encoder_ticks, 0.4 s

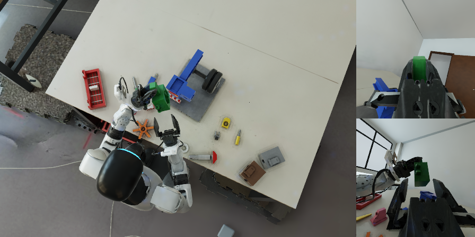R joints -5 -17 31 -6 1 -41 -2, 260 -7 218, 59 54 60, 53 -82 22, 62. L joints -23 5 3 -11 -54 9 -33, 334 59 302, 54 -49 69, -83 -43 35, 26. Camera 27 -169 1398, 21 9 -97, 41 -91 0
1989,1859,2399,1982,2058,1580,2030,62,1782,2109,2079,1926,1432,2150,1675,26

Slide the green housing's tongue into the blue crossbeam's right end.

1908,1864,2390,2001,2077,1625,2046,61,1782,2109,2079,1926,1432,2150,1675,0
